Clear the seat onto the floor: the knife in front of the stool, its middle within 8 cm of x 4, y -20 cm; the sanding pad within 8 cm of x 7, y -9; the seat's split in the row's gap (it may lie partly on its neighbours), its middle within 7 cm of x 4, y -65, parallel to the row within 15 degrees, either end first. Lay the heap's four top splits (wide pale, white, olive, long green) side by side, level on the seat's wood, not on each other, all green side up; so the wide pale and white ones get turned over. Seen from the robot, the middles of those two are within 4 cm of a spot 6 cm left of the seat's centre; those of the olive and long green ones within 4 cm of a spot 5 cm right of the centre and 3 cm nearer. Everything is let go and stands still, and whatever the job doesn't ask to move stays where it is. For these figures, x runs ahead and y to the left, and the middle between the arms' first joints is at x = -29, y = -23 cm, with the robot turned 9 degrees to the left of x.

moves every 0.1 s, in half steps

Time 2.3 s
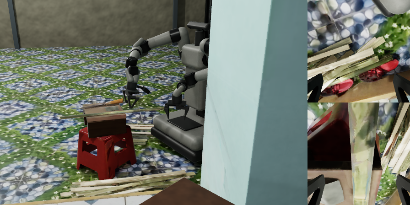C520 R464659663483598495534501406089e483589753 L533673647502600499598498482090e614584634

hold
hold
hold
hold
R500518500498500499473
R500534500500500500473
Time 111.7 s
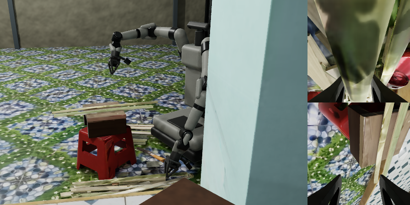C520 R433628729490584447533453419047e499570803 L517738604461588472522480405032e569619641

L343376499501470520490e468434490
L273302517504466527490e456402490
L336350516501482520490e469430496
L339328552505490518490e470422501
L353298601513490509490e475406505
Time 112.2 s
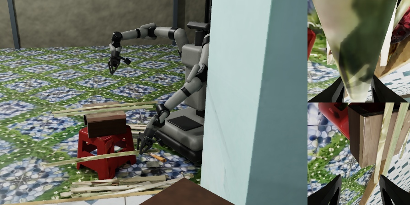C520 R433628729490584447533453419047e499570803 L479702612457584468545489411032e562602640

L378330579509496508490e479424505
L363286598503508517490e477412513
L420304624502512501490e487414515
L436304650503520499490e492414519
L441338607499518509490e490436518
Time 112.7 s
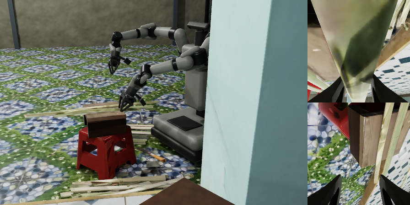C520 R433628729490584447533453419047e499570803 L452652643448582477537497407032e558582643

L481434538496508502490e497472508
L511508495
L511516491
L505502493
L502498494
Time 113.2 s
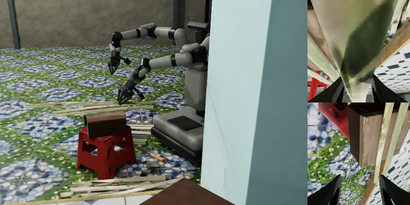C520 R433628729490584447533453419047e499570803 L452650646448583478535497406032e558579644

L502498494
L501498496
hold
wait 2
L494498523e494498505
L482500582501504503490e478492519
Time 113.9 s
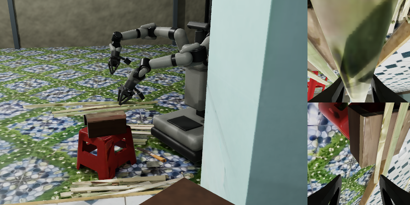C520 R433628729490584447533453419047e499570803 L452649645449582475537495407032e557579645

L476508663503506502490e458484539
L487520738507510497490e439480560
L519532753502510489490e433476573
L556546720495504482490e440474580
L583556669489498478490e450476577
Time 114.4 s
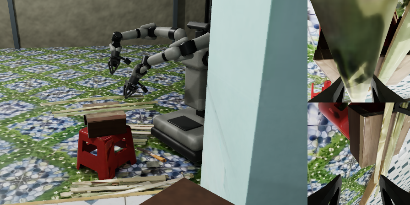C520 R433628729490584447533453419047e499570803 L458658694457587475534490406032e545574658

L586550619486496481490e463482564
L559530569489498488490e478488543
L524512526496498495490e491494520
hold
hold
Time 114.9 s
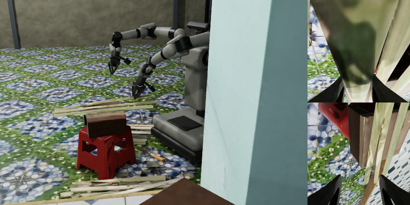C520 R433628729490584447533453419047e499570803 L469663707464588470533482407032e541571667

hold
hold
hold
hold
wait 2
L501512503
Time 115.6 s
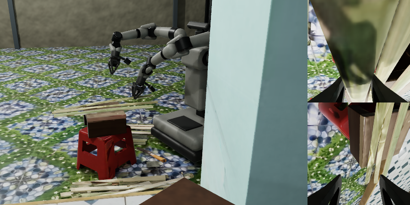C520 R433628729490584447533453419047e499570803 L468664707464588470535482408032e541571667

L500522500
L501524503
L502520508
L500516507
L501516506
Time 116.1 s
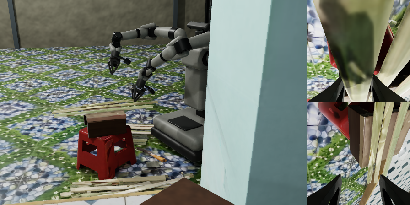C520 R433628729490584447533453419047e499570803 L468668706465588469536482408032e540573667

L503516507
L503516507
L502516508
L503514507
L502508508
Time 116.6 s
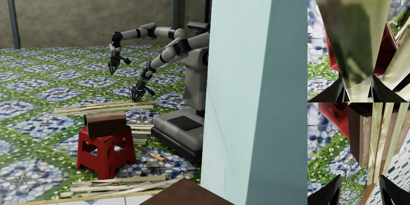C520 R433628729490584447533453419047e499570803 L468670706465588469536482408032e539575667

L502504508
L502504508
L502504508
L502504508
L503504507
L504504505
L502502504
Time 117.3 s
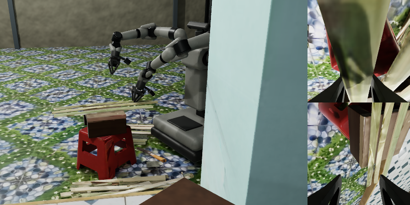C520 R433628729490584447533453419047e499570803 L468670706464588469535482408032e539575667

hold
hold
hold
hold
L500472500500500500514
L500444500500500500513
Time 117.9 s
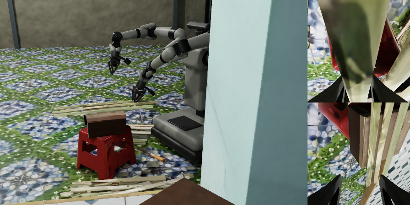C520 R433628729490584447533453419047e499570803 L469669708464589471534483408037e539575667

L498450496499500502513
L492472487
L501496484
L502498489
L502498489
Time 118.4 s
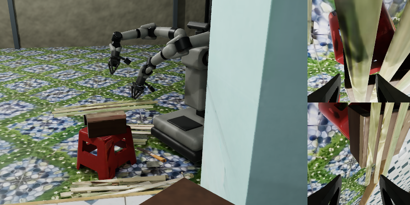C520 R433628729490584447533453419047e499570803 L468664708463588471534484407044e540571667

L502496489
L501496491
L501498496
hold
hold
L475488480504498505500e504504491
